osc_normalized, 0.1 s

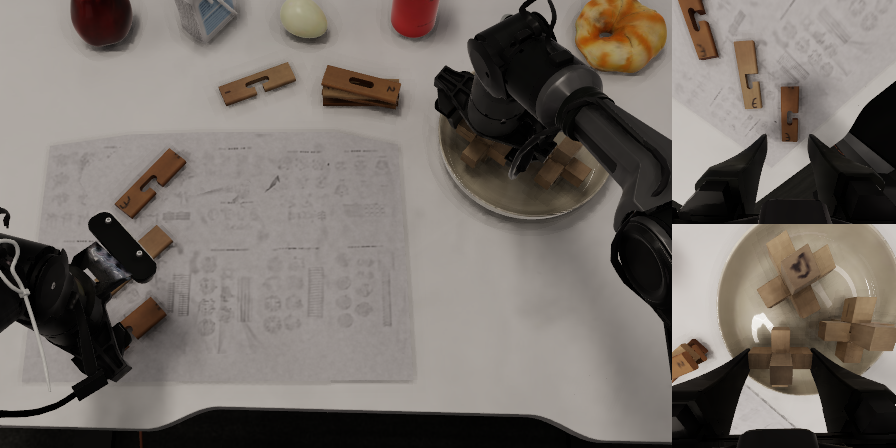R 436 -138 49, 14 -8 -99, -61 -79 -2, 69. L 185 269 62, 4 -1 -100, -70 -71 -2, 49. Camera -1 26 859, 37 0 -93, 4 -100 1

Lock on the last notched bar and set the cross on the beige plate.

[0.000, 0.000, 0.000, 0.000, 0.000, 0.000, -0.13, -0.003, 0.004, -0.002, 0.003, 0.003, 0.001, 0.01]
